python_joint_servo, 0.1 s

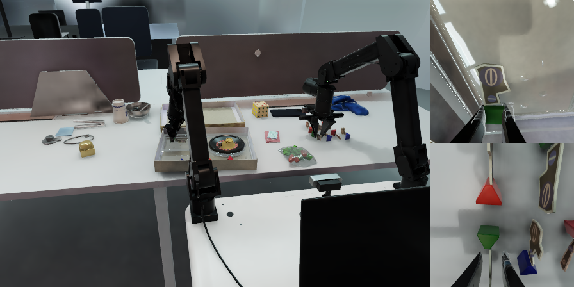R joints 19 112 82 -59 2 19, 347 -182 23, -2 -1 -100, 0 -100 1, 23. L joints 6 119 92 -56 -9 114, 414 370 22, 4 16 -99, -95 31 1, 20. Camera -619 366 559, 87 -13 -48, -15 -99 0
right.servo_j([0.326, 1.950, 1.437, -1.021, 0.029, 0.327])
right.gripper.move(0.023)
left.servo_j([0.097, 2.072, 1.612, -0.983, -0.163, 1.997])
left.gripper.move(0.020)

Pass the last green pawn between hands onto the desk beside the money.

right.servo_j([0.326, 1.950, 1.437, -1.020, 0.029, 0.327])
right.gripper.move(0.024)
left.servo_j([0.097, 2.082, 1.620, -0.991, -0.157, 1.997])
left.gripper.move(0.007)
